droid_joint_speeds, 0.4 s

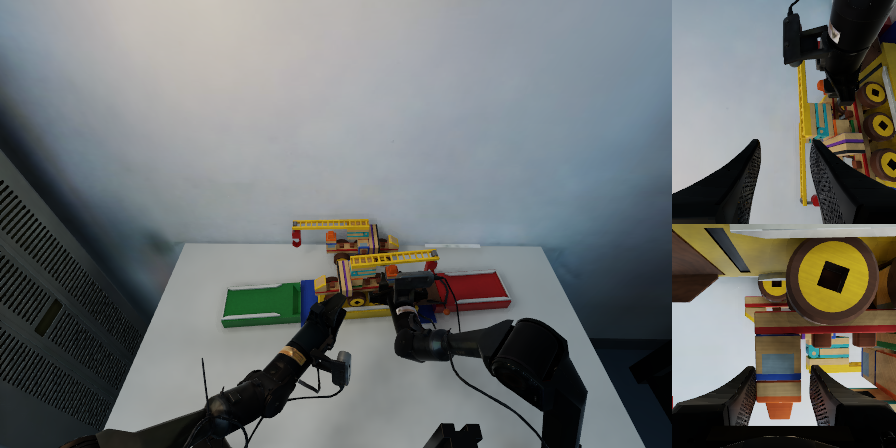R joints 47 113 -52 56 -54 -28, 416 -51 129, 96 8 -26, -8 100 2, 40. L joints -46 62 -20 -18 -35 99, 258 84 247, 82 -57 -8, -10 0 -99, 38. Camera -112 80 872, 70 2 -72, 1 -100 -1

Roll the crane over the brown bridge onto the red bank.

[-0.06, 0.02, 0.00, -0.08, 0.02, 0.04, 0.60, 0.00, -0.02, 0.00, -0.04, 0.06, 0.04, 0.60]
